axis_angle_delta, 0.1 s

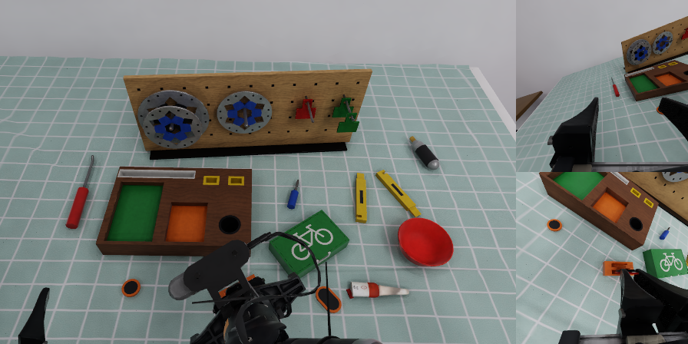R 216 40 59, 60 13 -79, 48 -85 23, 16. L 177 314 151, 96 7 -25, -2 -95 -32, 100. Camera 34 32 551, 63 -2 -78, 0 -100 3

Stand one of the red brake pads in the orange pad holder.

right position: 0.2 -0.1 -0.7; rotation: 0.65 0.75 0.09 0.7; gripper: 0.0
left position: 0.0 0.0 0.0
